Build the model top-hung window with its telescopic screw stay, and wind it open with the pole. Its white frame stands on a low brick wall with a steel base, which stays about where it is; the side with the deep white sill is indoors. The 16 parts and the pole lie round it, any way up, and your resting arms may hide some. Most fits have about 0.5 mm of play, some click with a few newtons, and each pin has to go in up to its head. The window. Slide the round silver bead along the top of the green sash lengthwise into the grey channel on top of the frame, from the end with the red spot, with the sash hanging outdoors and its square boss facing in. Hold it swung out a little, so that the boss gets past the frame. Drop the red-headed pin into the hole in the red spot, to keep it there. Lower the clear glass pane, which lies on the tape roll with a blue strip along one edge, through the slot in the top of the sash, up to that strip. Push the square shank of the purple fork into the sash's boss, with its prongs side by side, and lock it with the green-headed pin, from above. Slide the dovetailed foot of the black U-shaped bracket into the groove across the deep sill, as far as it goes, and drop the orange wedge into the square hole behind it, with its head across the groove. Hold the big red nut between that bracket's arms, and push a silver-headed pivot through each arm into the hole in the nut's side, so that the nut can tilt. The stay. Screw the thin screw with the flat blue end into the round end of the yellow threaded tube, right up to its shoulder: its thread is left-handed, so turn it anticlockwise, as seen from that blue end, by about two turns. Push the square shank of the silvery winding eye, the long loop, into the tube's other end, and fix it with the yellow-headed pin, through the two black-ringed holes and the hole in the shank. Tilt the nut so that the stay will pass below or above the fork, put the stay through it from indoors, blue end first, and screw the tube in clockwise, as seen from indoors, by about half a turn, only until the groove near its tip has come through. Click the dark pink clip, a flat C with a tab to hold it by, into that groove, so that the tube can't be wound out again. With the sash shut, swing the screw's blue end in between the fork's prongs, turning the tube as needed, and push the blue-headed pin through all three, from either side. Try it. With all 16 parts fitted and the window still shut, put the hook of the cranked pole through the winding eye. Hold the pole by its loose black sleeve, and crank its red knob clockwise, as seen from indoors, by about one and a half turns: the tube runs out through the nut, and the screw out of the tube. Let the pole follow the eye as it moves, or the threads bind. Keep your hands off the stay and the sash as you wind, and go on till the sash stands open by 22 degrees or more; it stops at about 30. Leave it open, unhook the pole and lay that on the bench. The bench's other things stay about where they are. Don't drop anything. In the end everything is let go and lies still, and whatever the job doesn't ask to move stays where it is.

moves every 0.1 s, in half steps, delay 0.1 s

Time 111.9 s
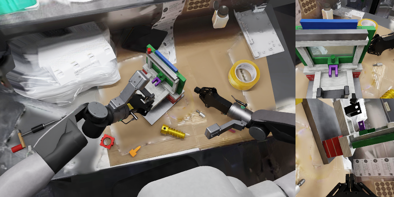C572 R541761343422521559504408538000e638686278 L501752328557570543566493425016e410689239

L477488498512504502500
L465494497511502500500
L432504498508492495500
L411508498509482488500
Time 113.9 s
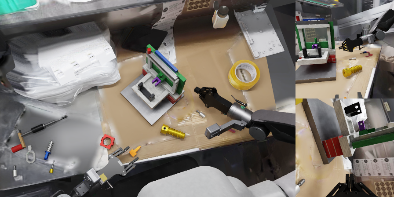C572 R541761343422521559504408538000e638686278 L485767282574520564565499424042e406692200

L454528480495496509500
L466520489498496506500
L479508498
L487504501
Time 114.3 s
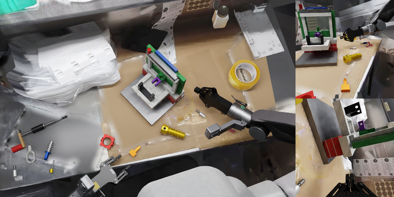C572 R541761343422521559504408538000e638686278 L479772277572526564567499426042e406690197

L492498505
L493498506
L493498506
L493498506
L493498506
L493498506
L493498506
L496498505
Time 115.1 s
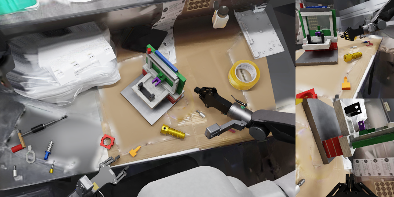C572 R541761343422521559504408538000e638686278 L478773277572526565567499426042e406690197

L497500503
L497500503
L497500503
L499498504
L499498504
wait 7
L503502503
L506502507
L517506513
L521508519
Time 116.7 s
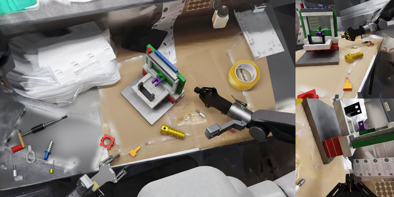C572 R541761343422521559504408538000e638686278 L478773278571526565567500426042e406691197

L524508520
L523508519
L518506515
L513506511
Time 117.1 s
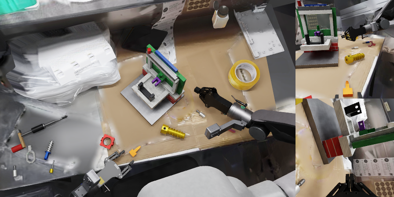C572 R541761343422521559504408538000e638686278 L482774281571526565568500426042e407694199

L511506511
L511506511
L508502507
L506502507
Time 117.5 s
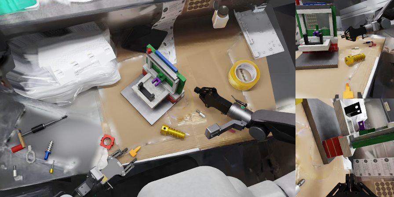C572 R541761343422521559504408538000e638686278 L485775284571526565567500426042e408696201

L510504508
L510504508
L507502505
L502502501500500500460
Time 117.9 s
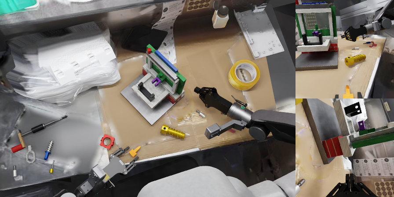C572 R541761343422521559504408538000e638686278 L486776285571526565567500426042e408697202

L502502501500500500460
L502502501500500500471
L500502500500500500478
L500502500500500500478
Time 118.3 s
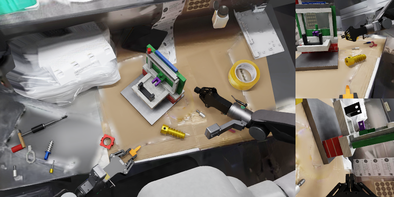C572 R541761343422521559504408538000e638686278 L486776285571526565568500426023e408697202

L501500498500500500478
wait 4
L501498498
L501494498
L500486500
L499478502
L500466528501500503490
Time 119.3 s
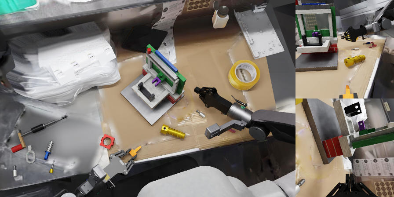C572 R541761343422521559504408538000e638686278 L486774285571526565568499426023e408696202

L502462552
L512436580504512512490
L521418591507524522490
L522412583521538536490
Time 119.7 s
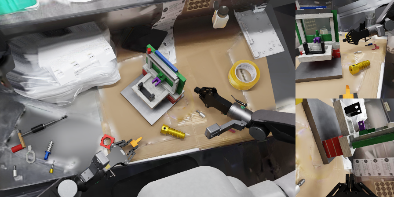C572 R541761343422521559504408538000e638686278 L488766295573532561563503422023e406693204

L521430562527548547490
L516456547529550554490
L509468544529548554490
L503480544527548553490
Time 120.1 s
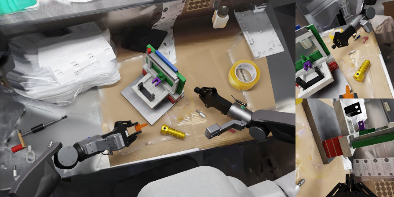C572 R541761343422521559504408538000e638686278 L491756305576550542528533410023e404689214

L497484548528546556490e507498565
L489486558527544558490e513496573
L489484562525542559490
L482478575521540562490
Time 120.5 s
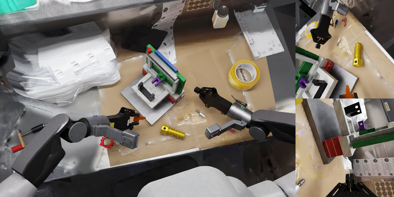C572 R541761343422521559504408538000e638686278 L490755314562573529480550416023e406687228

L483472579521538564490
L484464586518532565490
L487462583514526563490
L497460580509520559490
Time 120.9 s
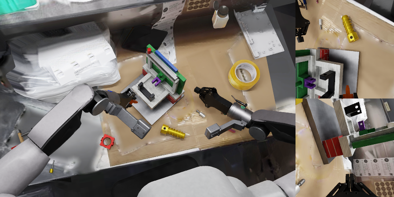C572 R541761343422521559504408538000e638686278 L485751328530592527438540432023e413681248

L502460574506514556490
L523482558496502554490
L539502545487490551490e636440608
L541516522488490532490e611450575
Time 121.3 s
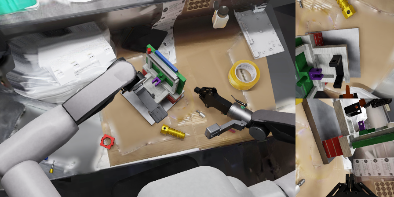C572 R541761343422521559504408538000e638686278 L486747341494597525425512436023e429672268

L519514512494492517490
L506516502495492507490
L507512498495494502490e525478512
L503508497e514476508
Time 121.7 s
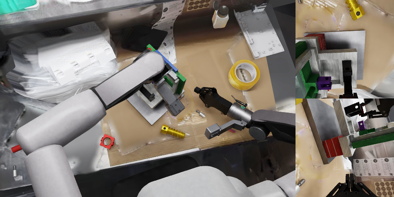C572 R541761343422521559504408538000e638686278 L491750342483597519428501431023e442667277

L497498503
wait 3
L500500500
L501502498
L501506498
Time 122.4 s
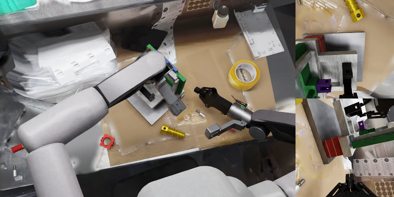C572 R541761343422521559504408538000e638686278 L491750342482597518428499430023e444664278

L501508498e511468504
L501508498e514462503
L497502501
hold
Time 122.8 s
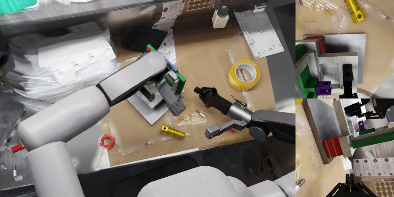C572 R541761343422521559504408538000e638686278 L491752342482597518428500430023e446660278

L500502500
Le508480501
Le508480501
hold
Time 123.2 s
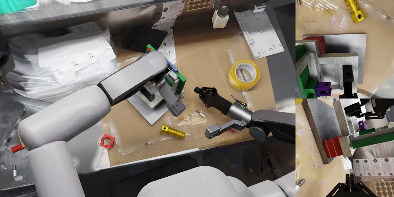C572 R541761343422521559504408538000e638686278 L491752342483597518428500430023e447659278

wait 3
L500504500
L500508500
L500514500
L498518499
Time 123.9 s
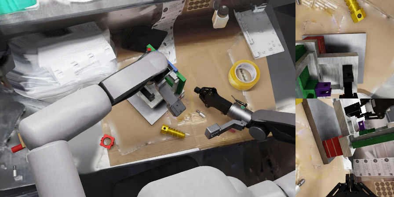C572 R541761343422521559504408538000e638686278 L491753342482597518428500430023e448658278

L498514499e510490502
L498512499e510488502
L499510502
L500510500
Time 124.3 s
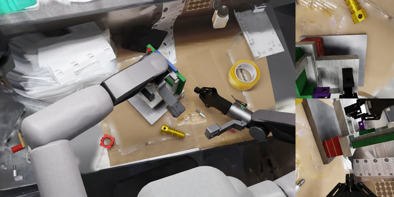C572 R541761343422521559504408538000e638686278 L491755342482597518428499431023e449657279

L500508500
L500504500
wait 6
L500500500500500500514
L500500500500500500510
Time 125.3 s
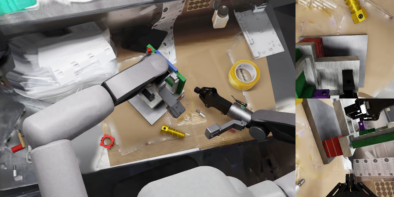C572 R541761343422521559504408538000e638686278 L491756342482597518428499430024e449658279

L500500500500500500508
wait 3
L500492500
L501486498
L505466493
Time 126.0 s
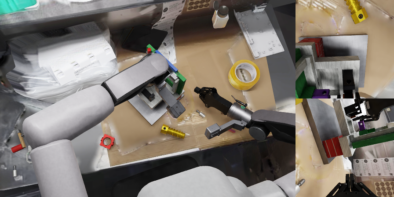C572 R541761343422521559504408538000e638686278 L491756342482597518428499430032e449658279

L507454492
L501464498505492487500
L490480503510482474500e444484474
L478486502514470458526e410500455
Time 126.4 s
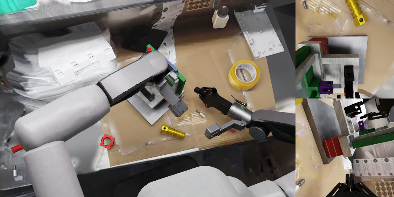C572 R541761343422521559504408538000e638686278 L493750341488597519431506428032e444654276

L475484503519464450526
L470484501520460443517
L472486496521462440500
L461492489521462440500
